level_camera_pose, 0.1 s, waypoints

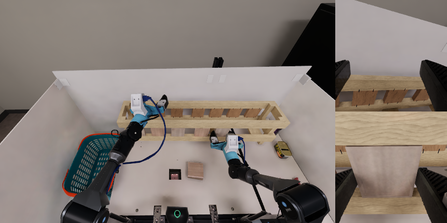R 301 698 462, 0 20 98, 100 0 0, 77. L -73 471 517, 29 10 95, 93 -27 -25, 94. Camera 1009, -1 74 67, 100 2 0
R575674365500520598600500500077 L482618379529510595593473475094

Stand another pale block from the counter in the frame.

R576675365500522598600500500037 L482618379530510595592472474095
